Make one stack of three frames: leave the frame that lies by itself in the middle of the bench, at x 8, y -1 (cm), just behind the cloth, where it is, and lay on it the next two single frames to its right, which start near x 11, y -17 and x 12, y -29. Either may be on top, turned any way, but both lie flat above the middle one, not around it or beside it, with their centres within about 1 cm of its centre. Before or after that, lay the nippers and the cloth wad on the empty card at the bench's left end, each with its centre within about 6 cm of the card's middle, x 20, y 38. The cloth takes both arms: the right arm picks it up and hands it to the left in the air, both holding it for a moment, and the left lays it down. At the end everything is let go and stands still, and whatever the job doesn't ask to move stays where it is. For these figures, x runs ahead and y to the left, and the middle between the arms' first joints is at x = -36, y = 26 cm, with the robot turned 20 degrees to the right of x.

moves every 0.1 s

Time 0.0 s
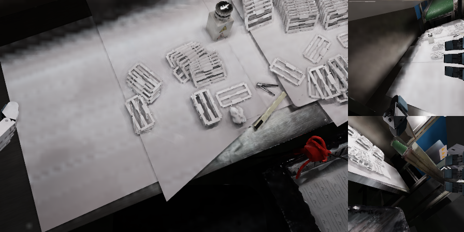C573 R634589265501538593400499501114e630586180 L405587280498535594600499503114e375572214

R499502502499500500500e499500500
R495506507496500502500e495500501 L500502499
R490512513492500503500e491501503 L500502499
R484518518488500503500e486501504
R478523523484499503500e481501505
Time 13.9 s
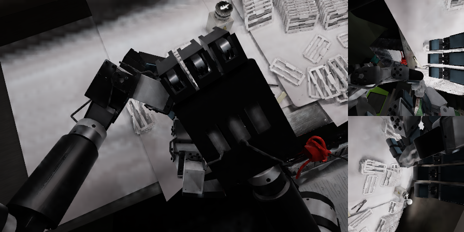C573 R506587285494588548490547412016e614585201 L510589282589529464488590542067e401570227

L502500499
L502500499
L502500499
L502500499
L501500500500500500460
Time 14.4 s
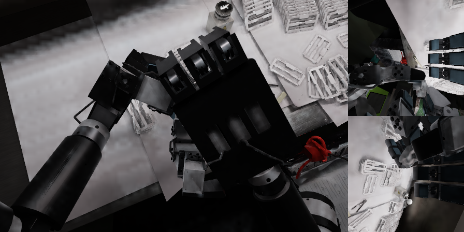C573 R506587285494588547490547412016e614585201 L511589282589529464488590542045e402570227

L501500500500500500460
L500500500500500500495
L500500500500500500489
hold
hold
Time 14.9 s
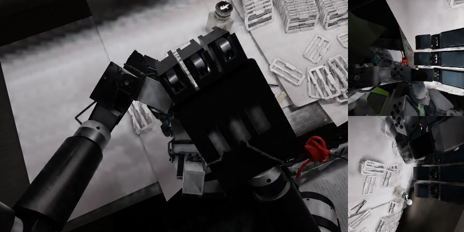C573 R505587285493588547490547412016e614585201 L512589281588529463488590542017e402570227

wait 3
L500499500
L500498500
Le499497505
Le499497504
hold
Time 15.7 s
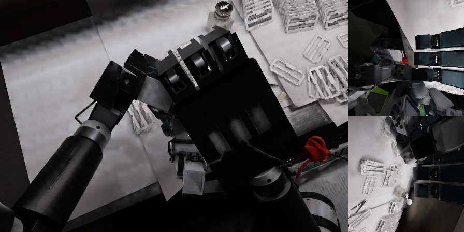C573 R505587285493588548490547412016e614585201 L512588281589528463488590542016e402570228

hold
hold
R500500500500500500540
R500500500500500500540
R500500500500500500522
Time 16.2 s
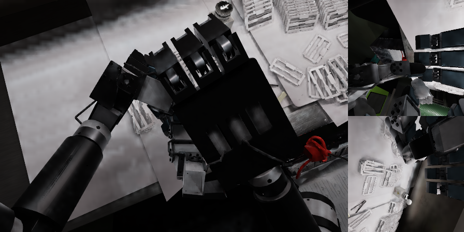C573 R505586285493588548490547412059e614585201 L512588281589528463488590542016e402570228

R500500501500500500508
hold
R500500500
hold
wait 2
R506500498
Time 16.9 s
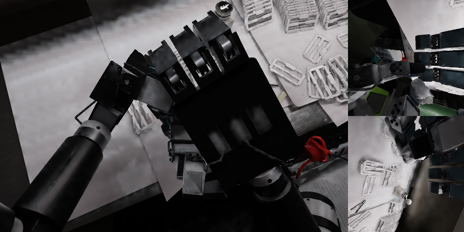C573 R506586284493588548490547412064e614585201 L512588281589528463488590542016e402570228

R512500496
R514501496
R513500496
R511500496
R510500497
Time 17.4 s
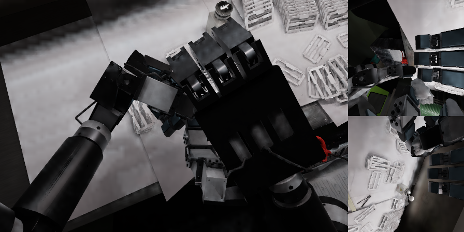C573 R512587283494588548490547412064e620586199 L512588281589528463488590541017e402570228

R509500498
R508500498
R507500497
R507500498
R506500498
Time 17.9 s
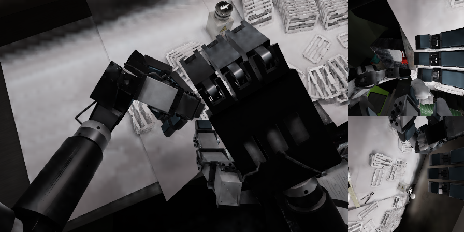C573 R516587282494588548490547412064e624586198 L512588281589528463488590541017e402570228

R506500498
R504500499
R505496500
R507490500
R509489500
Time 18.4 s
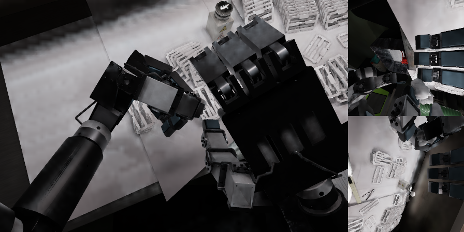C573 R519584281494588548490547412064e626586197 L512588281589528463488590541017e402570228

R506494500
R502498500
hold
hold
hold
R505505506498501499500e502500501
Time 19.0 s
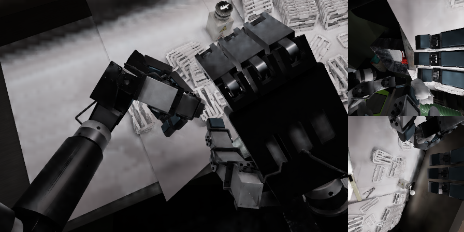C573 R520583282494588547490546412064e627586196 L512588281589528463488590541017e402570228

R518518520495504497500e503499503
R534534536490508494500e505499505
R551547548486511492500e507498506
R563553551483512493500e508498508
R571554550482512494500e510497509
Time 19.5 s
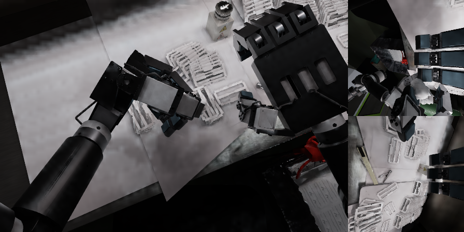C573 R544605303512596526479528406064e631586199 L512588281589528463488590541017e402570228

R573550544481511496500e510497509
R572543537483510498500e510497509
R564534529486508501500e510497508
R554525522489507502500e508497507
R540516516492505503500e506497506
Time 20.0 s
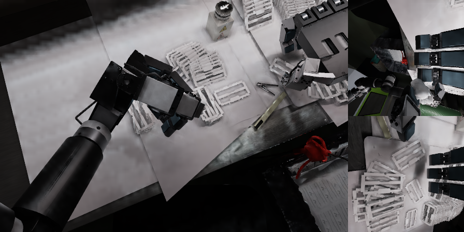C573 R577624320516599498465504406064e635584203 L512588281589528463488590541017e402570228

R523509509495503502500e504498504
R508503503e502499502
hold
hold
hold
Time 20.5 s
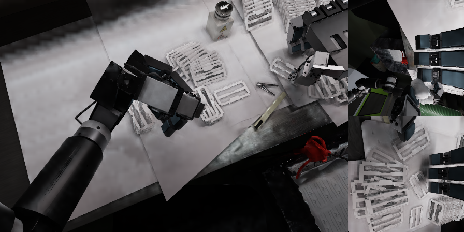C573 R581626322516599494463500407064e636584204 L512588281589528463488590541017e402570228

hold
L497504503501500502500e500500500
L491513512503498507500e502501498
L481526522506496514500e505503496
L469538531508494520500e505505493
L459545534508493525500e507507491
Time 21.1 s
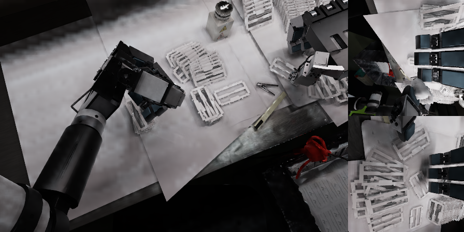C573 R581626322516599494463500407064e636584204 L501601292581553472464580548017e404571226

L449549535508492530500e509507489
L440549532508492534500e510508488
L433545526507493536500e509508487
L429539520506494537500e508507487
L430532513504494537500e509507487
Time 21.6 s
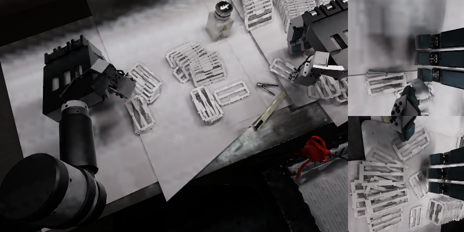C573 R581626322516599494463500407064e636584204 L467625305532594488419534548017e409575220

L435523507503495536500e510506488
L443514502502496532500e508505489
L454508499501497526500e506504491
L467504498501498519500e505503493
L482501498501499512500e504502496
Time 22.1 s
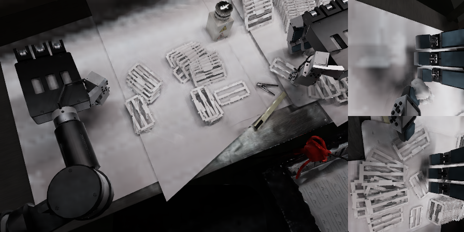C573 R581626322516599494463500407064e636584204 L442630305485598491410491543017e412577215

L493500499500499505500e502501498
hold
hold
hold
hold
R500506499500500500463
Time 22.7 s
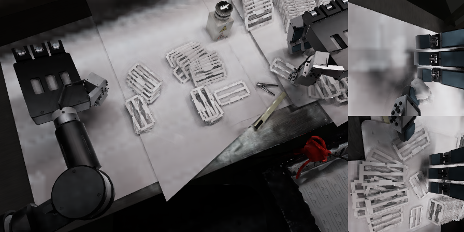C573 R581626322515599494463500407043e636584205 L441630305483598491410488542017e413577215

R500511497500500501463
R502509497501499499506
R503509500
R502511501
R503508501
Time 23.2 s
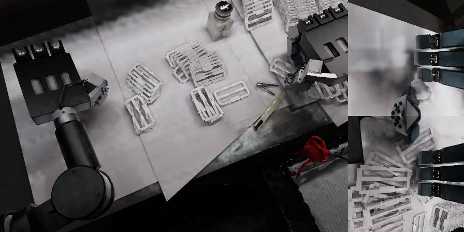C573 R580631321514599495464500407027e643581209 L441630305483598491410488542017e413577215

R501504500
R497502504500493499500
R494502508500487500500
R498501511501485498500
R499500512501484497500
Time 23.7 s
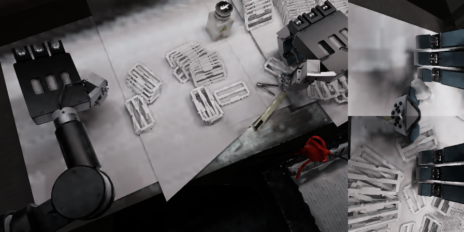C573 R576632323513599497481499402026e653574221 L441630305483598491410488542017e413577215

R499499513501484497500
R500498514502484497500
R498498513502484498500 L500500500500500500540
R498501513502483497500 L500500500500500500540
R500502511502486496500e493493513 L500494500500500500516
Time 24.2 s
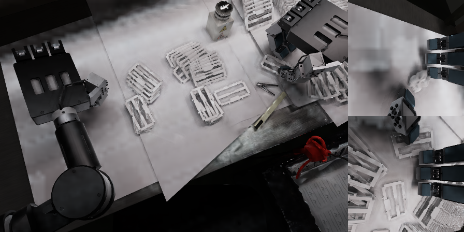C573 R574631328513599500506499400027e659563237 L441630305483598490410488542058e413577215

R502502508502489496500e494496509 L500488500
R502502506502493496500 L501486500
R500501504501496498500 L500486500
R498500503500496500500 L500486500
R498500503501496500500 L499486500
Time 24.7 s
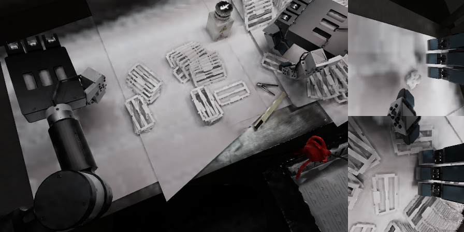C573 R574632330515599503517500401026e656561240 L442623304483598490410488543059e411577216

R498500503501496499500 L500486500
R498500502500496500500 L500487501
L498488500
L495488498
L494487498
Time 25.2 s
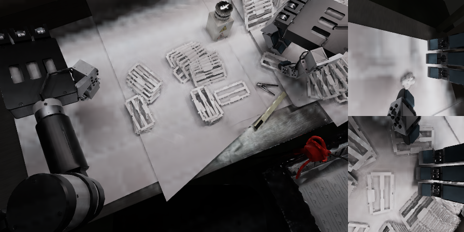C573 R573632331515599504521501402026e654561241 L441616304483598490410488543059e408576217

Re496508494 L494487498
Re495509492 L495489498
R501501499 L492494498500500500484
R500498499 L488497496500500500484
R499495501 L486498495
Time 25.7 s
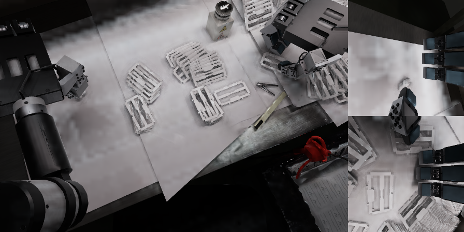C573 R573632331516599505522501402026e653563240 L436612303483598491410488542043e402576217

R499496501 L487498496
R500496501e496508492 L489498496
R500496500e495510491 L490498496
R502498500 L491499496
R501498500 L491499497
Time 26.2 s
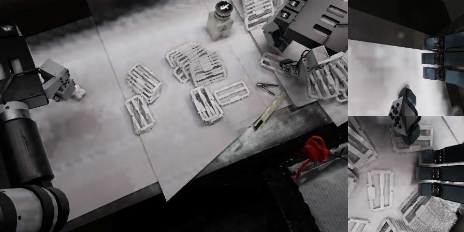C573 R574630331516599505521501402026e653564238 L431611301483598491410488542043e397575216

R501497501 L493499498
R501497501 L493499498
R501498501 L496499498
R501495501e496506494 L494496498
R501492501e498505494 L491493497
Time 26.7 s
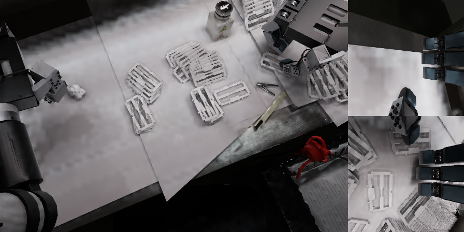C573 R573629331515599504521501402026e653564238 L428609300483598491410488542043e393575216

R502492501 L489491496
R502491501 L489491496
R503495502 L494495498
R502497503 L498499499
R501498502
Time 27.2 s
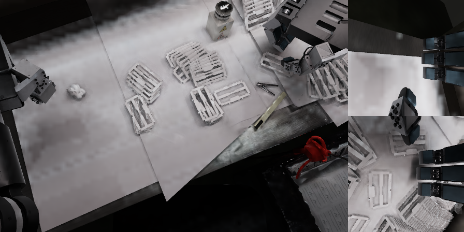C573 R573627331515599504522501402026e654564237 L424607298483598491410488542043e389574216

R501498501
R501499501
R501499501
R501498501
hold
hold
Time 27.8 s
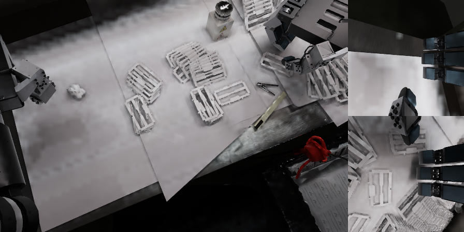C573 R573626331516599504521501402026e654564237 L424607298483598491410488542043e389574216

hold
hold
R501502499500508500500
R502504498500516500500
R503504497500518500500
R503502497500518500500
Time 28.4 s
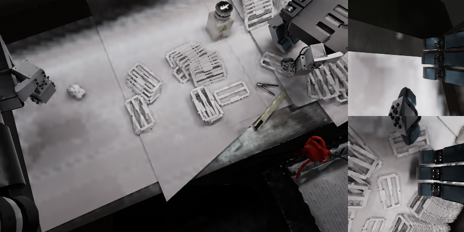C573 R575627331516599501499501400026e655568232 L424607298483598491410488542043e389574216

R503501497499518500500
R502501496499518500500
R502501496500519500500
R500502495500518500500
R499501497500510500500
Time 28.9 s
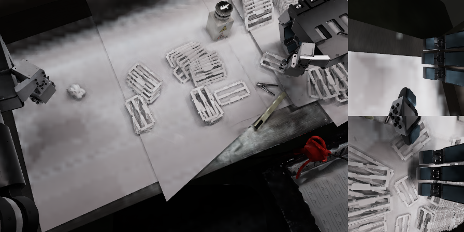C573 R576628329516599496468501405026e649573226 L424607298483598491410488542043e389574216

R500501498500508500500
R501500498500511500500
R500500497500512500500
R500501497500511500500e479510491
R500500497500510500500
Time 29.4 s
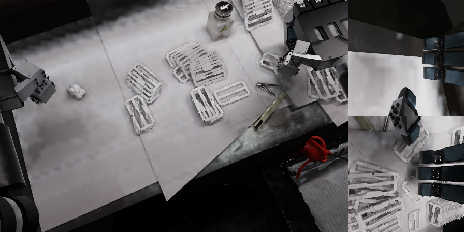C573 R576627328515599493451501413026e641577223 L424607298483598491410488542043e389574216

R500500497500509501500
R501501498500509501500
R501500498500507500500
R499499498500506500500
R500499498500507500500
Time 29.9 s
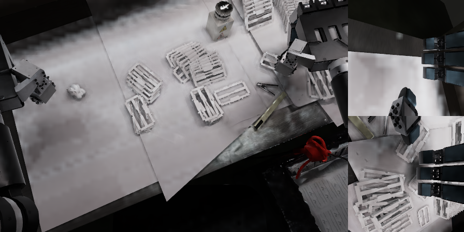C573 R577627327514599491439501421026e634579222 L424607298483598491410488542043e389574216

R501499498500507500500
R501499498500506500500
R501499499500505500500
hold
hold
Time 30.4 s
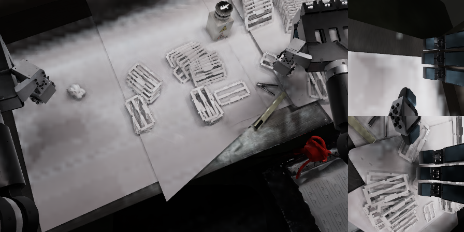C573 R577627326513599490433501426026e629580221 L424607298483598491410488542043e389574216

hold
hold
R499503501
R498507501
R499509501
R499509500
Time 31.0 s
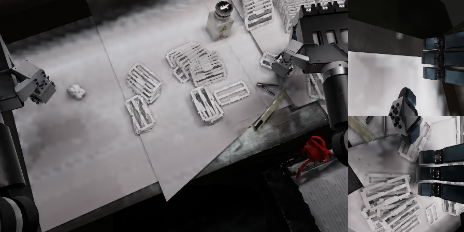C573 R577630327512599490432501427026e628580221 L424607298483598491410488542043e389574216

R500508500
R500505500
R500503500
R498502502500493500500
R497502504500487500500
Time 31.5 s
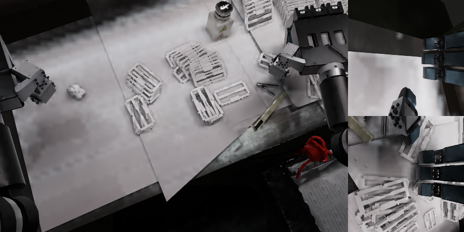C573 R576632328513599491438501422026e630580221 L424607298483598491410488542043e389574216

R500502503500490500500
R500501503500489500500
R499500503500486499500
R500500502500491499500
R500501502500491500500
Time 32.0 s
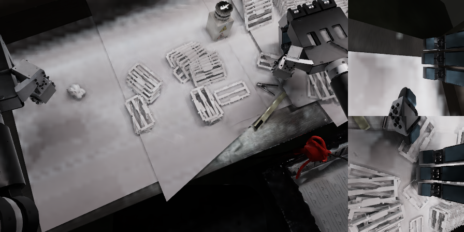C573 R575632329514599494455501411026e640577223 L424607298483598491410488542043e389574216

R498500502500487500500
R500500502500490500500
R500500502500491500500
R499500502500489500500
R500501503500489500500
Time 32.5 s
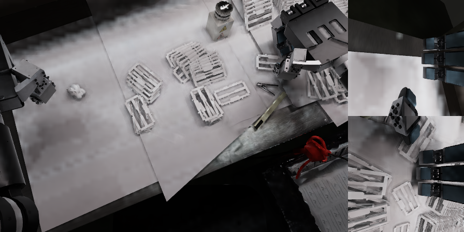C573 R574632330515599497474501404026e647574226 L424607298483598491410488542043e389574216

R501501502500494499500
R500500501500494499500
R499500501500491500500
R500500502500489500500
R500500502500492499500
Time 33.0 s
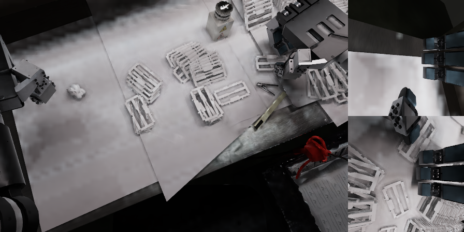C573 R573632330515599499489501401026e649573228 L424607298483598491410488542043e389574216

R500501502500493499500
R499500502500491500500
R499501501500490500500
R498501500500492500500
R498500500500497500500e503496505
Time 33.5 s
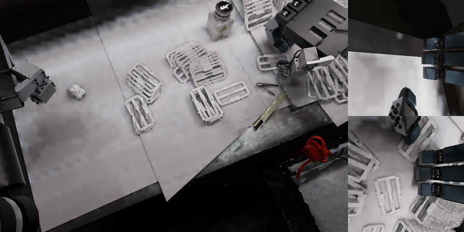C573 R573632332516599502502501400026e647573228 L424607298483598491410488542043e389574216

R499498500e506496504
hold
hold
hold
hold
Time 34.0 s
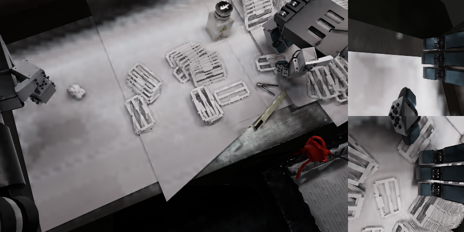C573 R573632331516599501503501400026e648572229 L424607298483598491410488542043e389574216

R499500501500496500500
R497501502500493500500
R497501502500496501500
hold
R499494499
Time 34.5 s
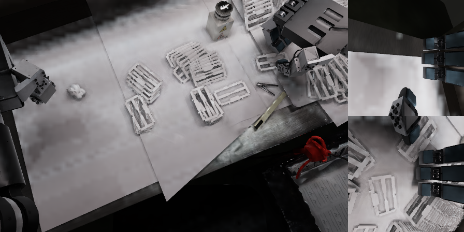C573 R572632332515599502508501400026e647572230 L424607298483598491410488542043e389574216

R500489499
R501489500
R502489502
R497493499501498498532
R494497498502496498532
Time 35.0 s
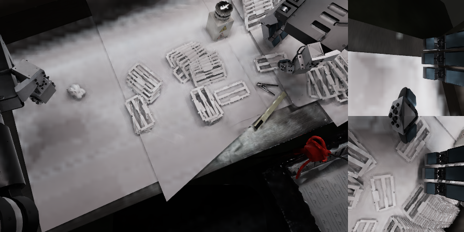C573 R572627331517598504510502401054e651569232 L424607298483598491410488542043e389574216

R492498497503496499510
R491498496502497499500
R492500496501497499500
R494500498502497499500
R494498497502497500500
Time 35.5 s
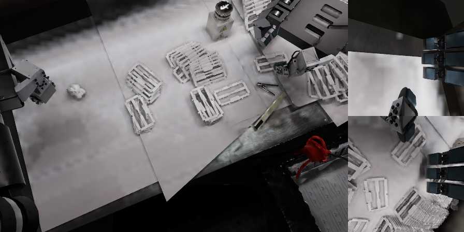C573 R568626330518598509516506402058e649570232 L424607298483598491410488542043e389574216

R494498497501498500500
R496500498501498499500
R496499499
R496499498501498500500
R496500498
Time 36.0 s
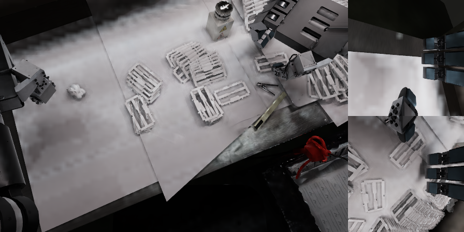C573 R566626329519597512520508402058e648570231 L424607298483598491410488542043e389574216

R496500498501498500500
R497500499
R497499499e502498503
R497499499500499499500e502498503
R498499499
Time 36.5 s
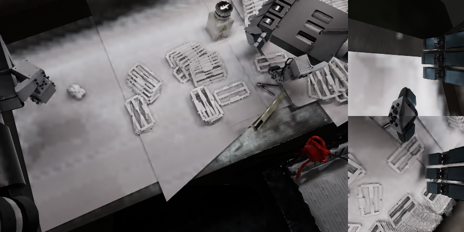C573 R564627328519597512522508403058e648570232 L424607298483598491410488542043e389574216

R499500500501499499500
R498500499
R497499499501499500500
R497499499
R498499499
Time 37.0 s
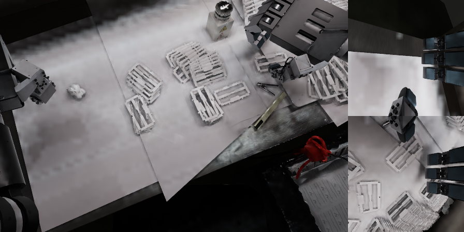C573 R564626328520597514523510403058e648570232 L424607298483598491410488542043e389574216

R500499500
R500497500
R500498500
hold
hold
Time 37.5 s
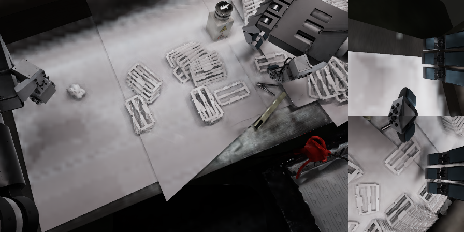C573 R562625327519597514524509403058e648571232 L424607298483598491410488542043e389574216

hold
R501505499
R502511498500499501500
R501511497
R498510497
R499511499
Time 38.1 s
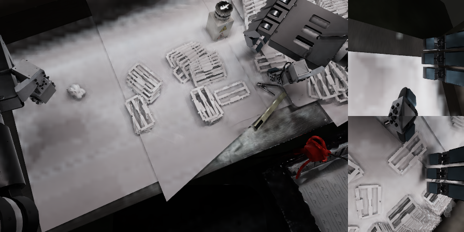C573 R564630327519597515524510403058e645572230 L424607298483598491410488542043e389574216

R499510499
R499507499
R499504500
hold
hold
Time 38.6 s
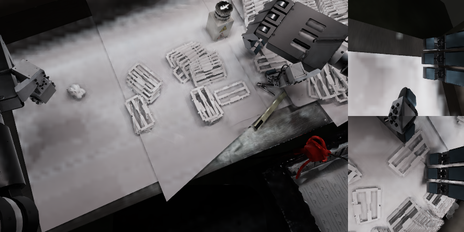C573 R564632328519597515524510403058e643573230 L424607298483598491410488542043e389574216

R500501500500500500481
R500500500500500500481
hold
hold
hold
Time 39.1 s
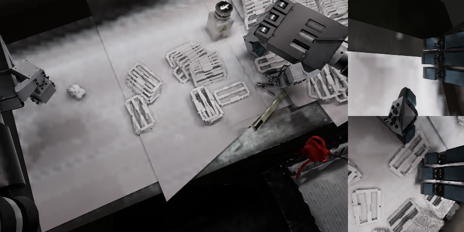C573 R564632328519597515524510403039e643573230 L424607298483598491410488542043e389574216

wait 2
R500494500
R500488500
R501486500
R502486501
R502487501
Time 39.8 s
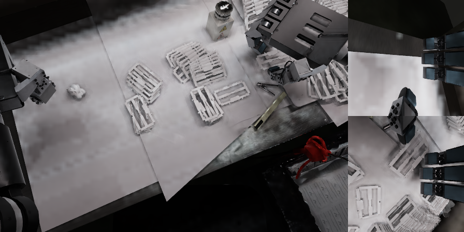C573 R563627327518597514524509403039e647571231 L424607298483598491410488542043e389574216

R501488501
R501494501
R501498501
hold
hold
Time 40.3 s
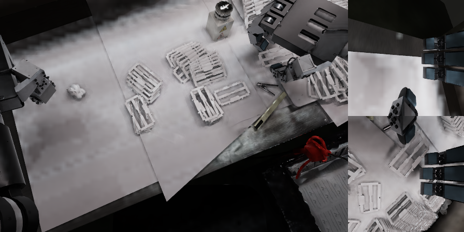C573 R563624327518597514524510403039e648571231 L424607298483598491410488542043e389574216

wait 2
R496500498e498501499
R487501492500498500500e493505497
R475501486501495500500e486509493
R466501479501494500500e480513489
R462501474501494501500e476515484
